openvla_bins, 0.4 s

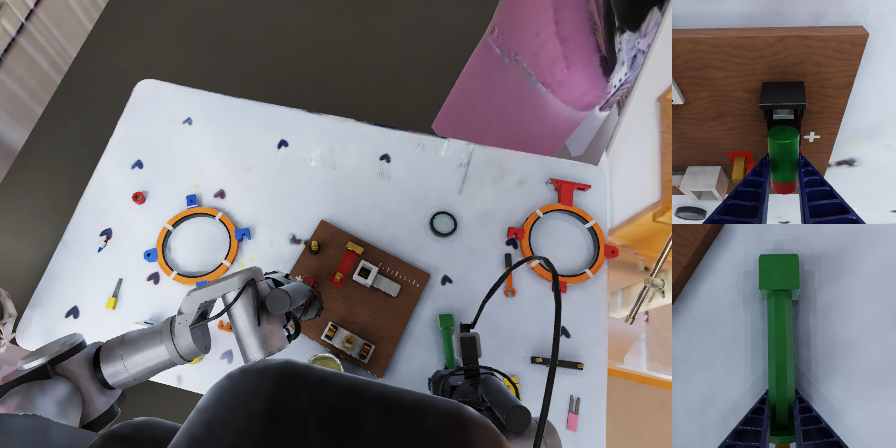R 228 282 856, -2 -10 99, 100 -5 1, 18. L -65 130 877, 16 7 98, -88 -44 17, 22. Camera 915, 0 -37 -93

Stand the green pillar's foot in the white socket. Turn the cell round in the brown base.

128 128 128 128 128 128 0 125 134 130 128 128 128 0
